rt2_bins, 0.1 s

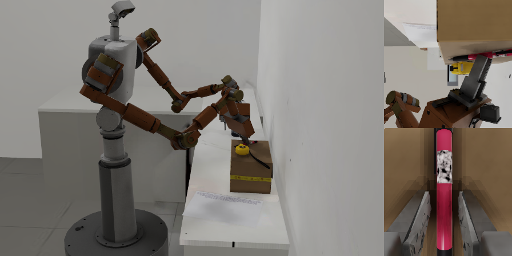R 656 5 172, 35 24 -90, 58 -81 1, 16. L 602 132 194, 0 -87 -50, 100 0 1, 84. Base. Head -10 50. Camera 569 -1910 934, -8 94 -34, 100 9 0

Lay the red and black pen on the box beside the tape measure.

0 128 128 128 128 128 128 175 128 128 128 128 128 128 1 128 128 128 128 128
